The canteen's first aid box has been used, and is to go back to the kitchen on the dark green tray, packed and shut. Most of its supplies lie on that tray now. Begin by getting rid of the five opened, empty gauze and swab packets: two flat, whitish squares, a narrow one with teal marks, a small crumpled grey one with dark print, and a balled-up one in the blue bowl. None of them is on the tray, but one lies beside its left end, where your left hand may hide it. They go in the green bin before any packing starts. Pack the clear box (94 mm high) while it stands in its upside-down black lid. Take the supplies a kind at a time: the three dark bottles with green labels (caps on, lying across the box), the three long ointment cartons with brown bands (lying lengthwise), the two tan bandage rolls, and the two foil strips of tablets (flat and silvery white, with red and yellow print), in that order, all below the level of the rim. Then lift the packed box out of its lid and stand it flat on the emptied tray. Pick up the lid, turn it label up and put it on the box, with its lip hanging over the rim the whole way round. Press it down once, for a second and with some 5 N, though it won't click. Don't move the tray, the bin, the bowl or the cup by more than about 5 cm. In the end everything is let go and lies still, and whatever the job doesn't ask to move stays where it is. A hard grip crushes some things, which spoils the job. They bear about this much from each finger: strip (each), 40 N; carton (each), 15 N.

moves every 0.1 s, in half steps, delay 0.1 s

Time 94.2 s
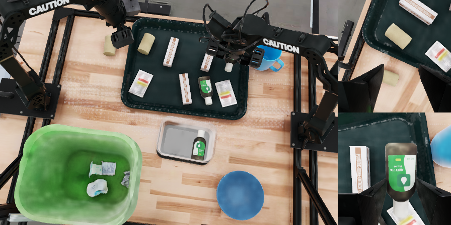C576 R555720352512597521594496467041 L467699366522597509529503404049

R453448441515490529490
R452448440514490530490
R472468465508494518490
R492490488503498505490
hold
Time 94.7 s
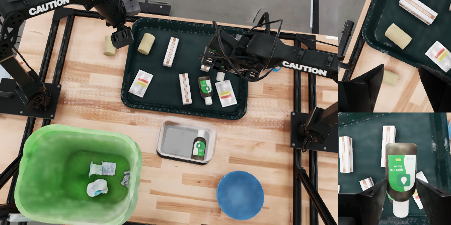C576 R545709340491595531595518474041 L467699366522597509529503404049

hold
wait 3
R485498493
R453494472500500506490
R409488437501498511490
R376484398500496516490
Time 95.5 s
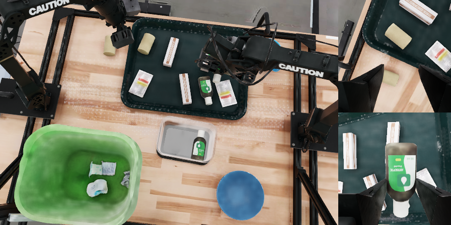C576 R539708336488594532595520475041 L467699366522597509529503404049

R362484363498494517490
R367486335497494519490
R385488318496494520490
R411492325494494519490
R441496354494496513490
